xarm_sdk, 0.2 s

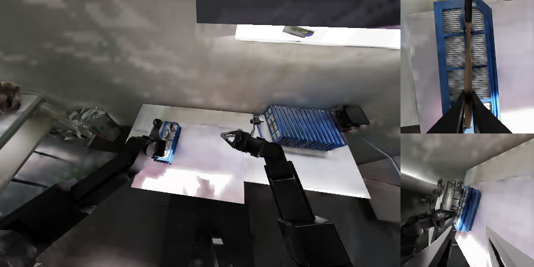R 451 -52 178, 48 82 -32, 23 -47 -86, 43. L 435 223 104, 42 -10 -90, -22 -98 0, 10. Base. Camera 218 26 634, 47 5 -88, 4 -100 -3
right.set_servo_cartesian([451.2, -52.2, 178.5, -110.4, -24.0, -21.6])
right.set_gripper_position(370)
left.set_servo_cartesian([435.3, 222.9, 103.8, 179.7, -25.3, -12.5])
left.set_gripper_position(82)
base.move(0.0, 0.0, 0.0)

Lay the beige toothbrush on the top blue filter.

right.set_servo_cartesian([451.2, -52.0, 178.3, -110.4, -24.0, -21.6])
right.set_gripper_position(376)
left.set_servo_cartesian([435.5, 223.6, 102.7, 179.7, -25.3, -12.5])
left.set_gripper_position(0)
